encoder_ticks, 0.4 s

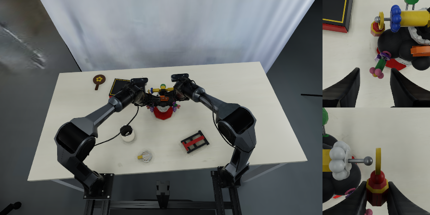R joints 35 105 -79 -18 54 45, 374 -118 159, 39 -7 -92, -5 -100 6, 21. L joints -36 97 -74 7 48 -37, 344 63 182, 42 -13 -90, -10 -99 10, 34. Camera -161 4 934, 53 -2 -85, -5 -100 -1
2447,3240,1151,1838,2661,2557,21,1642,3152,1203,2131,2590,1630,34

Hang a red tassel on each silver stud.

2458,3254,1136,1835,2665,2570,8,1642,3152,1203,2131,2590,1630,34
